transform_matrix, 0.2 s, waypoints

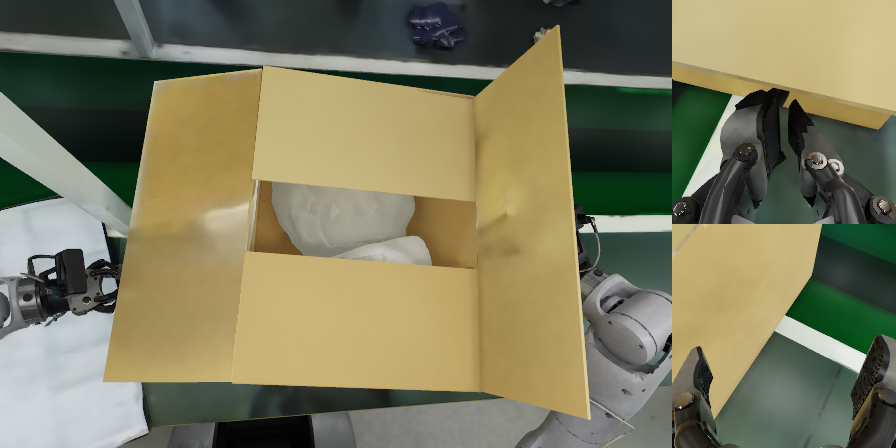R 448 -438 328, 72 38 -58, 46 -89 -2, 107. L 386 220 232, 20 -96 -19, -98 -21 1, 0. Camera 301 18 1033, 22 -17 -96, -5 -98 17
right matrix: 0.526 0.459 0.716 0.448 0.254 -0.888 0.383 -0.438 0.812 -0.020 -0.584 0.328; gripper: 0.107
left matrix: 0.048 -0.978 0.202 0.386 -0.188 -0.207 -0.960 0.220 0.981 0.008 -0.193 0.232; gripper: 0.000

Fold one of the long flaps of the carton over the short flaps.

right matrix: 0.444 0.572 0.689 0.439 0.299 -0.820 0.488 -0.445 0.845 -0.011 -0.535 0.369; gripper: 0.078
left matrix: 0.037 -0.981 0.189 0.386 -0.187 -0.193 -0.963 0.213 0.982 0.000 -0.190 0.260
